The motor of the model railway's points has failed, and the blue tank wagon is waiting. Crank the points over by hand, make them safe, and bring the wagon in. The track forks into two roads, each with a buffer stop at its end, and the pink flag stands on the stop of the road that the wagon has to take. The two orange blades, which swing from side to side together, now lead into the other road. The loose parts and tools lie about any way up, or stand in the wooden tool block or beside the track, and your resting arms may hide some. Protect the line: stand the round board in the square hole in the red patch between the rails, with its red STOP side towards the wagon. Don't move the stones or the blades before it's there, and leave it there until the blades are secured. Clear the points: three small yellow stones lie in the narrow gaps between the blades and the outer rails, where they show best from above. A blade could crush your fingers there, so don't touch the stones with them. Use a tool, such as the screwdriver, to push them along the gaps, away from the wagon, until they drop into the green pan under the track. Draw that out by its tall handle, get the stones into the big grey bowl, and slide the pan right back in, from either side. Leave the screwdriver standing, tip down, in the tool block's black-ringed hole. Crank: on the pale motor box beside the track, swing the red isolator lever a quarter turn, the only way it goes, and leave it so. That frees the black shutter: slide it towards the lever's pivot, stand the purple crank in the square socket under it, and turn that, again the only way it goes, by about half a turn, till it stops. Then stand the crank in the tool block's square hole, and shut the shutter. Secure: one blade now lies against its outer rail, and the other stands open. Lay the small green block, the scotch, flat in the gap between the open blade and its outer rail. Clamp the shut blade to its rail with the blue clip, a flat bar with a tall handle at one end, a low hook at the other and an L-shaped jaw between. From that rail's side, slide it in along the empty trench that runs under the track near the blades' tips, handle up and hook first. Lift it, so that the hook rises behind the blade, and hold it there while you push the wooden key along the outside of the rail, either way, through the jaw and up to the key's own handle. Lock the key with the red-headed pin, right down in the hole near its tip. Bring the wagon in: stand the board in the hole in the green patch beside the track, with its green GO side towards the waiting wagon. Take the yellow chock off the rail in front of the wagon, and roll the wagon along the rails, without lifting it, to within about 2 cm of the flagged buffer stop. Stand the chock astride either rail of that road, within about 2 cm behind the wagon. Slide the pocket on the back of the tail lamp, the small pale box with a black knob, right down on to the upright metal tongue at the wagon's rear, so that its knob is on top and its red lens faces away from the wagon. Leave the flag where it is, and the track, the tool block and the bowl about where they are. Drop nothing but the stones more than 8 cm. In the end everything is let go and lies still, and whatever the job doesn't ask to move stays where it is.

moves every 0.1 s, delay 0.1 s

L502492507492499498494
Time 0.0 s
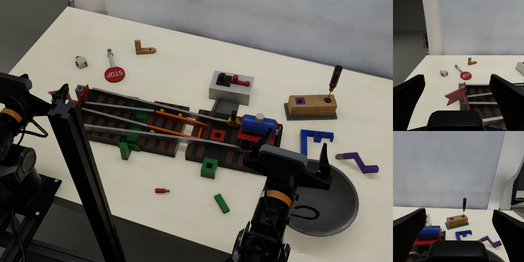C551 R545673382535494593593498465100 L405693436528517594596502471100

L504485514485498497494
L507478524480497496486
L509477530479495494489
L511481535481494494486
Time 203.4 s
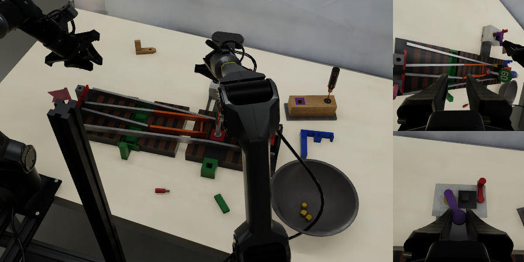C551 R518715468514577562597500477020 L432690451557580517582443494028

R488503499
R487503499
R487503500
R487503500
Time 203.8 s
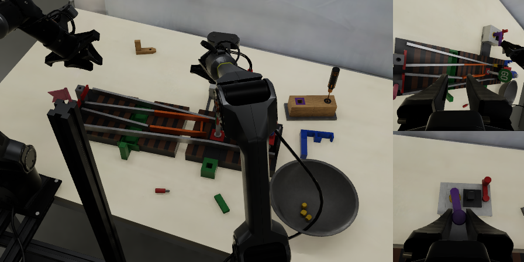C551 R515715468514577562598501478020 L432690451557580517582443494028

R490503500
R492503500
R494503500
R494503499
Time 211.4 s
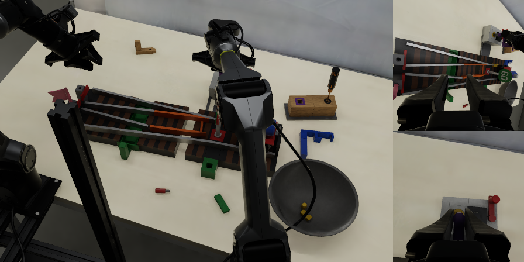C551 R516716479510583555598500482016 L432690451557580517582443494028

R499491501
R499492501
R499493502
R499495503
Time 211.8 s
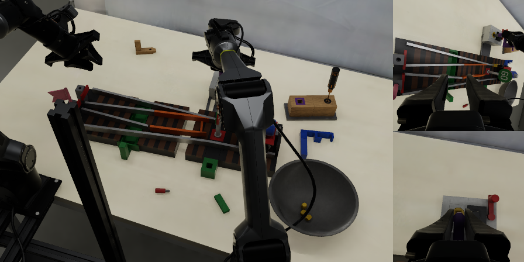C551 R516715478510583554598501482016 L432690451557580517582443494028

R500496502
R500498501
hold
hold
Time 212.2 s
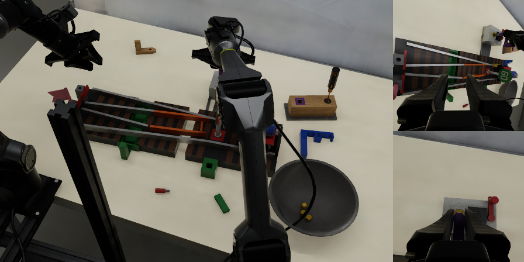C551 R516714479509583555598501482016 L432690451557580517582443494028

hold
R508488497500499500490
R516476494
R528474489500497500490
R536479485499496500490
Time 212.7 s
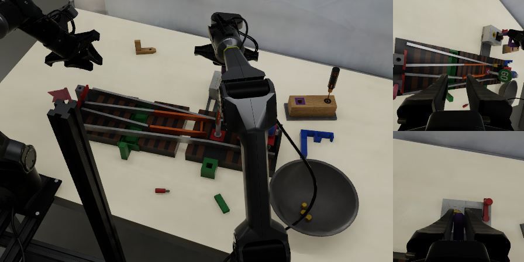C551 R519709478508582556599502483016 L432690451557580517582443494028

R538487483498496499490
R539495483498495499490
R538499483498495500490
R539499483499495500490
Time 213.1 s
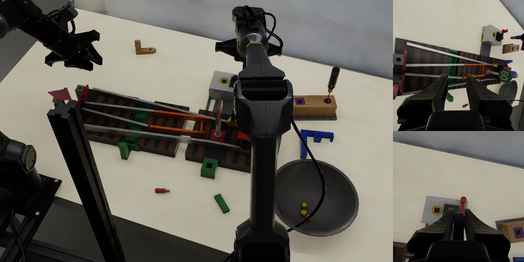C551 R532702473506583556599501487016 L432690451557580517582443494028

R526500490500496500490
R526501490500496500490
R529503489500496500490
R536504486500495499490
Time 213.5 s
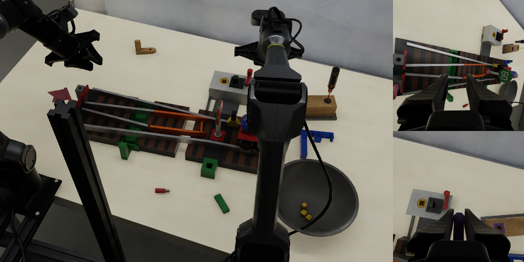C551 R543702468502583555600502493016 L432690451557580517582443494028

R528504490500497499490
R527507490500496500490
R529510489500496500490
R533512487500495500490
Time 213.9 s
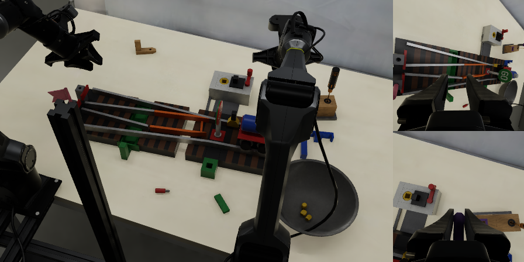C551 R553703465501584555600502496016 L432690451557580517582443494028

R527510490500497500490
R520513493
R514517495500498500490
R511520495
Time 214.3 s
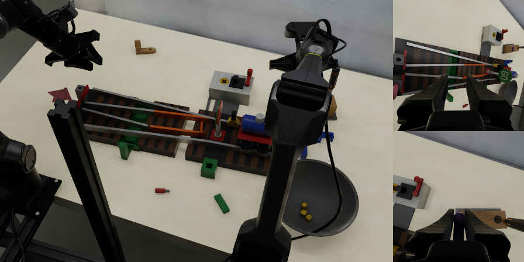C551 R562705461498583556600502500016 L432690451557580517582443494028

R510520496
R509519496
R507518497
R507517497499499501490
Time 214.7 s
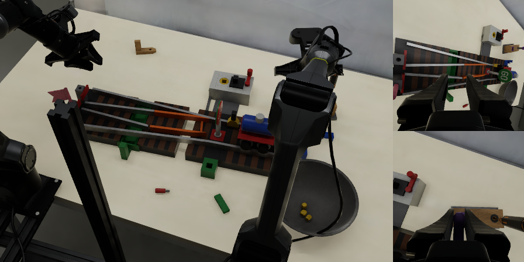C551 R565708460498583556600501501016 L432690451557580517582443494028

R506516497
R506517497
R505516497
R504514498
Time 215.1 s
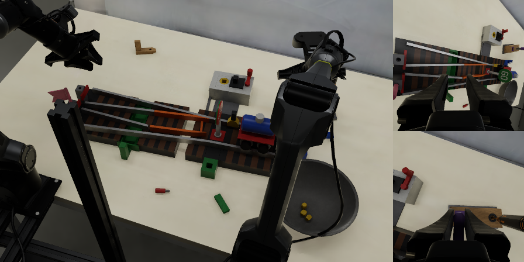C551 R567710459497583556600502503016 L432690451557580517582443494028

R502512498
R501510499
R500510499
R500510499
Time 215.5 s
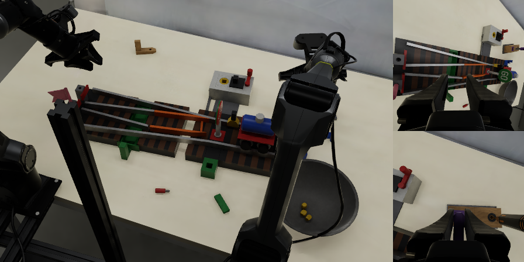C551 R567710459497583556600502503016 L432690451557580517582443494028

R500510499
R500509499
R500505499
R500502500
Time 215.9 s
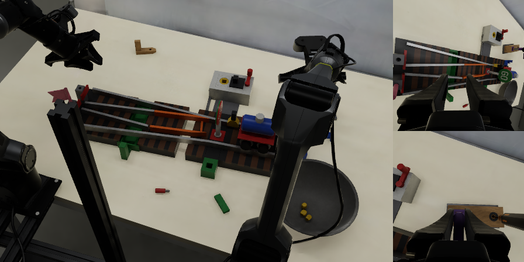C551 R567713459497583555600503502016 L432690451557580517582443494028

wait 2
R500502500
R499504500
R499506500
R499508500
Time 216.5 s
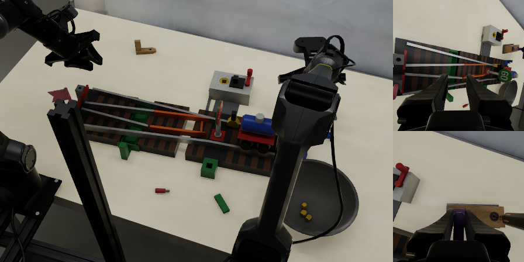C551 R567714459497583555600503502016 L432690451557580517582443494028

R499508500
R499509500
R499506500
R499504500
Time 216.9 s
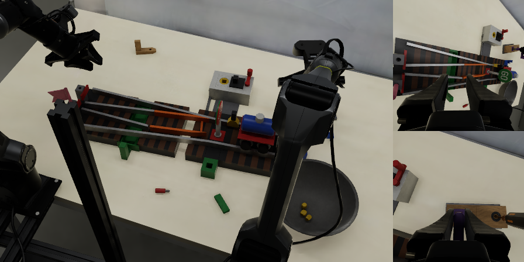C551 R568716459497583556600502502016 L432690451557580517582443494028

R498503499
R498502499
R498501499
R498501499
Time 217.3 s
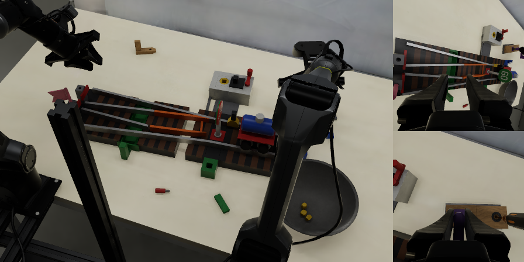C551 R567717459497583556600502502016 L432690451557580517582443494028

R498501499
R498501499
R498501499
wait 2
R499503500498500500490
R499505501
R500507501
R500509501
R500507501
R500508501
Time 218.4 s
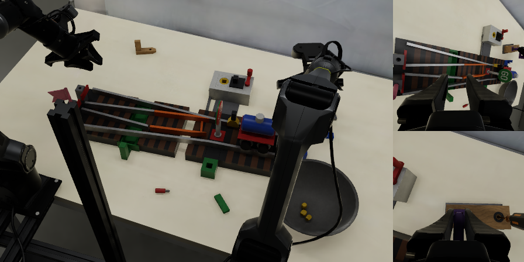C551 R567719459497584555600503502016 L432690451557580517582443494028

R501509501
R501508501
R500505501
R500502501
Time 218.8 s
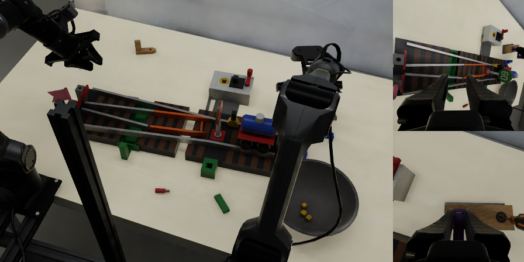C551 R567721459497584554600502502016 L432690451557580517582443494028

hold
hold
R501501501500500500515
R501501501500500500515
R500500501500500500511
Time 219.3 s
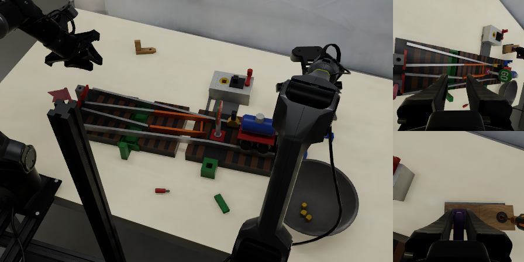C551 R567721459497584554600502502023 L432690451557580517582443494028

hold
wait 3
R501492498
R501485495
R500480492
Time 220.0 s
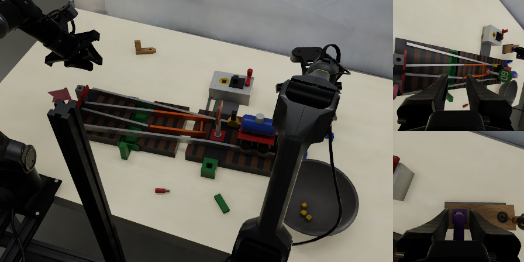C551 R567721459497584554600503502029 L432690451557580517582443494028

R501476490
R495472489500502500500
R488471488498503500500
R475475493497504500500
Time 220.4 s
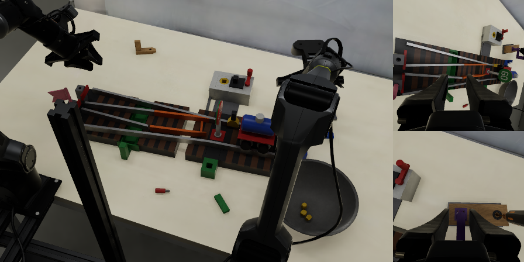C551 R566714458497583555600503501029 L432690451557580517582443494028

R465480499497505500500
R465487501497504500500
R465492504497505501500
R465495506496506500500
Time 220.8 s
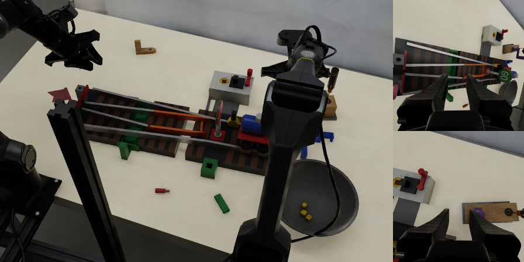C551 R554708458499585552600503496029 L432690451557580517582443494028

R467494508497507500500
R466497511497507500500
R465502513497507500500
R468505512497507499500
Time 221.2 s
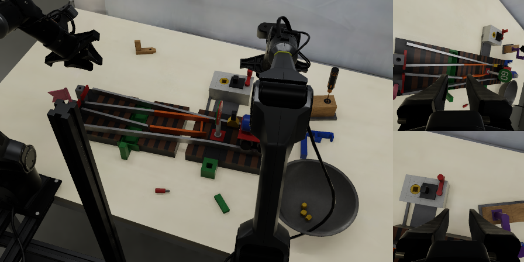C551 R541707463502586550599504489029 L432690451557580517582443494028

R468508513497507499500
R470510514497506499500
R474510514497506499500
R484508509497504499500
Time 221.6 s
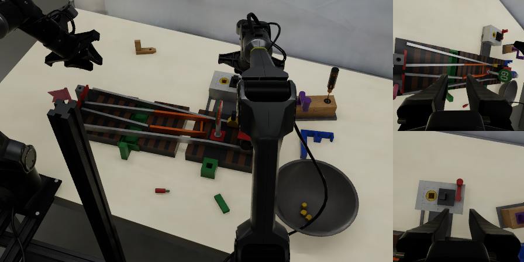C551 R529710468506588548598503483029 L432690451557580517582443494028

R490509507498504499500
R495510507499503499500
R496511508
R496510507499502499500
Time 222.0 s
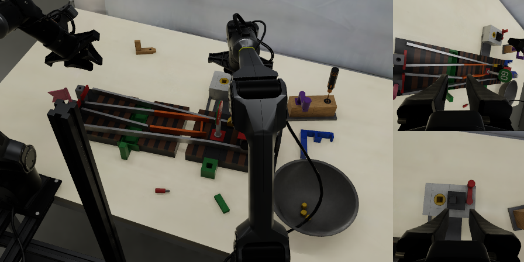C551 R525713470507588546598503479029 L432690451557580517582443494028

R497507506
R498505505
R499504504
R499505504499501498500
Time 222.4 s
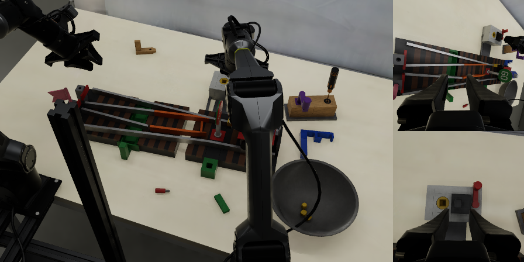C551 R523716472507589546598504478029 L432690451557580517582443494028

R499505504
R500504502
R501501501
R503500500
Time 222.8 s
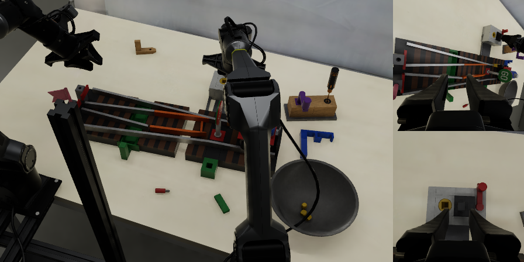C551 R522718474507589545597503478029 L432690451557580517582443494028

R503498500
R503498499
R503499499
R503499499
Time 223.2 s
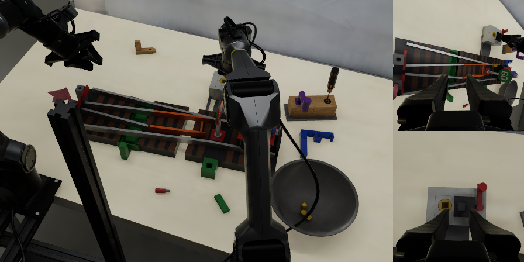C551 R522718474508589545597503478029 L432690451557580517582443494028

R502499500
hold
hold
hold
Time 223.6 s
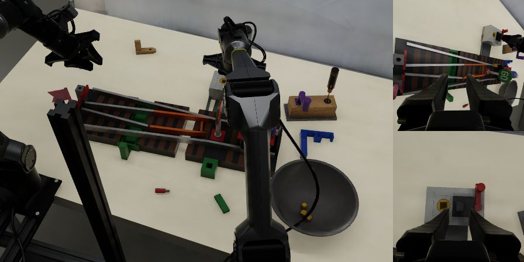C551 R523718474509589545597502478029 L432690451557580517582443494028

hold
R501507504
R502515508
R503518509
R504519509
R504513509
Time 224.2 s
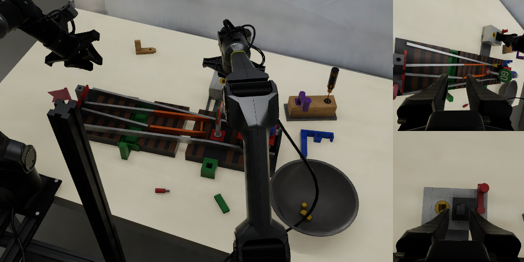C551 R523724475509590543597501477029 L432690451557580517582443494028

R504508509
R503502507503501500495
R503499506503501500495
R502498505502501500492
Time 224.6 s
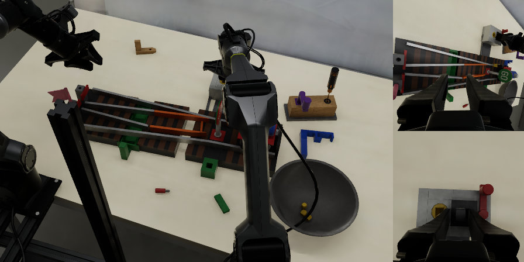C551 R523726476510590543597501477025 L432690451557580517582443494028

R502499504502500501495
R501499503
R502500502
R501500502
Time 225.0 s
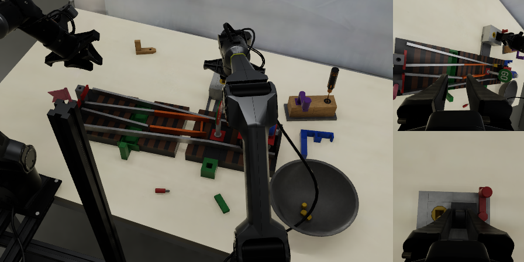C551 R524725477510589545597501477021 L432690451557580517582443494028

hold
R500501499500500500495
R499501499500500500495
R499501499500500500491
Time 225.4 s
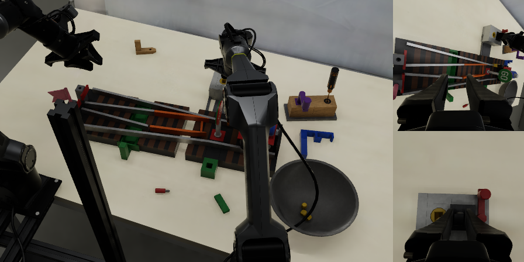C551 R524726478510589545597501477017 L432690451557580517582443494028

R499500500500500500493
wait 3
R493499501500500500505
R487499502
R488499502
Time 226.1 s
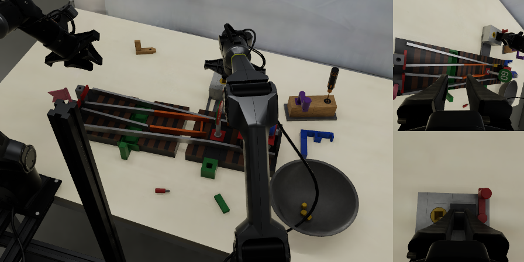C551 R524726477509589545597502477014 L432690451557580517582443494028

R486499503
R485499503
R484499503
R488499502
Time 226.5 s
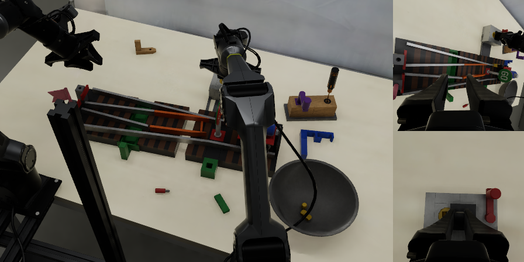C551 R520726478509589545597502477014 L432690451557580517582443494028

R489499502
R489499502
R488499502
R488499502
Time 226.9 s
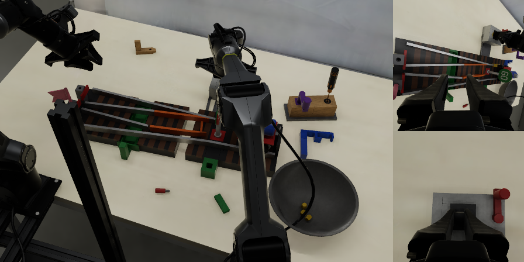C551 R518726479509589545597502477014 L432690451557580517582443494028

R490499502
R493499501
R495499501
R497499500
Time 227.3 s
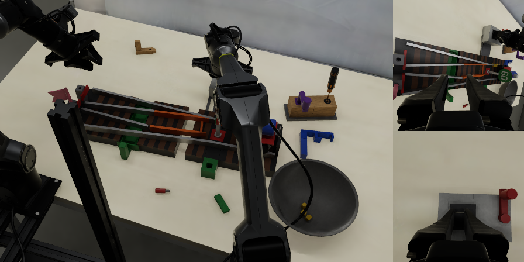C551 R516726479509589545597502477014 L432690451557580517582443494028

R497499500
R497499500
R498499500
R498500500
hold
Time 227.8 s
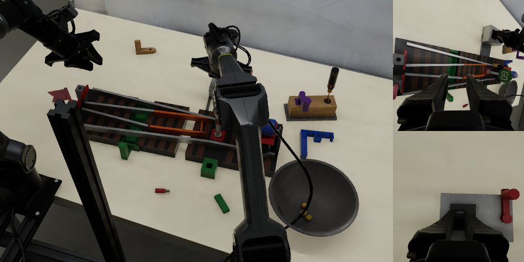C551 R515726480509589545597502477014 L432690451557580517582443494028

hold
hold
hold
R500500500499500500514
R500500500499500500513
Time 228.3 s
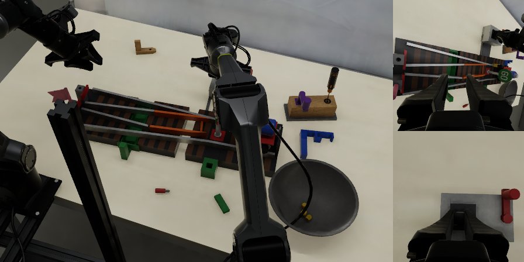C551 R515726480510589545597502476019 L432690451557580517582443494028

R501500500500500500507
R502501499
R502502499
R502501500
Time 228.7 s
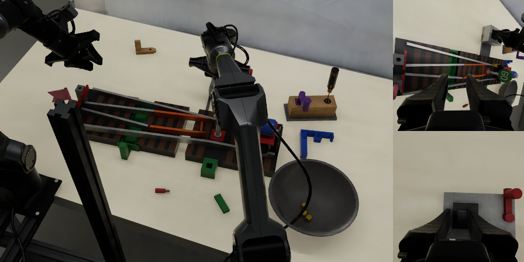C551 R514726479510589544597501477026 L432690451557580517582443494028

R502492499
R501484497
R500479495
R500476493
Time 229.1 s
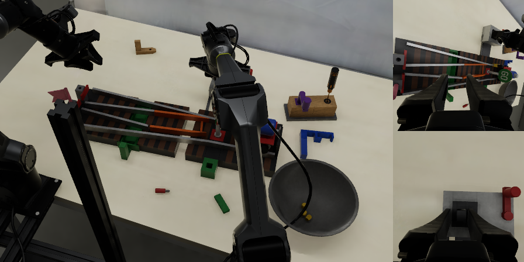C551 R514723479509589545597501477026 L432690451557580517582443494028

R499470486499499500500
R498465480497498500500
R497461467494494500500
R495459455492492500500
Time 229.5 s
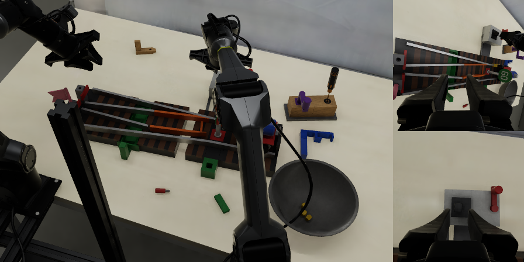C551 R514714475510589545597501478026 L432690451557580517582443494028

R494467451491490500505
R493476452490490500505
R493483454490490499500
R494490468493493500500
